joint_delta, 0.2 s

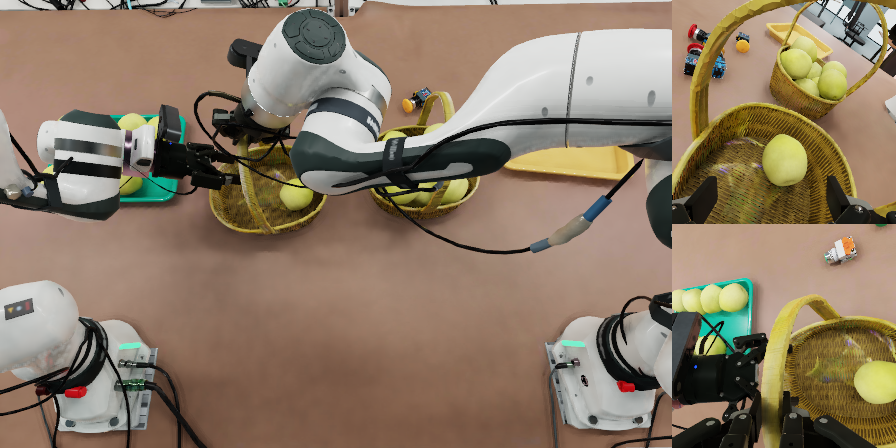R joints 41 31 26 -89 -17 145 72, 363 199 278, 19 44 -88, 5 -90 -44, 20. L joints 21 3 -37 -154 -97 127 120, 374 238 138, 9 -87 -48, -82 -35 47, 89. Camera -53 20 938, 35 1 -94, -1 -100 -1

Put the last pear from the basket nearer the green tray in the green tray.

R499501501497501495495480 L468582485532450544633500
